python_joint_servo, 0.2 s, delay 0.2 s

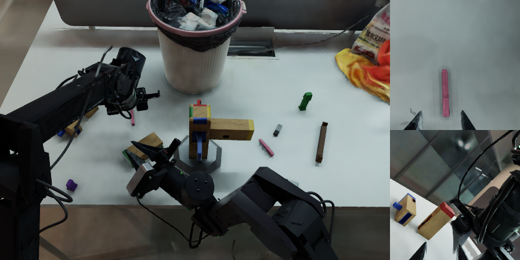R joints 49 139 67 86 -8 -43, 362 167 120, 52 83 22, 54 -51 67, 24. L joints -15 125 104 -40 -15 -25, 526 213 78, 48 13 -87, 25 -97 0, 29. Camera -2 12 716, 58 2 -81, 6 -100 2
right.servo_j([0.861, 2.418, 1.178, 1.500, -0.137, -0.754])
right.gripper.move(0.024)
left.servo_j([-0.267, 2.184, 1.819, -0.705, -0.257, -0.436])
left.gripper.move(0.029)

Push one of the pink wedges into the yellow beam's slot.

right.gripper.move(0.023)
left.servo_j([-0.258, 2.226, 1.814, -0.655, -0.255, -0.429])
left.gripper.move(0.028)
